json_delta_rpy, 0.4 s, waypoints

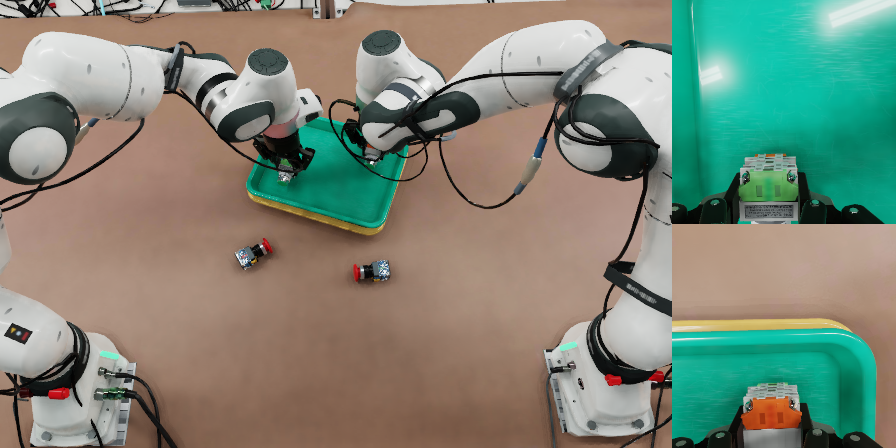R 469 -95 66, 0 0 -100, -33 -94 0, 40. L 432 105 65, -1 0 -100, -33 -94 0, 40. Camera -242 -20 1168, 43 1 -90, -2 -100 -2

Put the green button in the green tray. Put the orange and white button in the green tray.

{"right": {"position": {"x": 2.3, "y": 2.2, "z": -12.3}, "rotation": {"roll": 0.3, "pitch": 0.0, "yaw": 0.1}, "grip": 0.00}, "left": {"position": {"x": -0.6, "y": 0.7, "z": -7.0}, "rotation": {"roll": -0.1, "pitch": 0.1, "yaw": 0.1}, "grip": 0.00}}
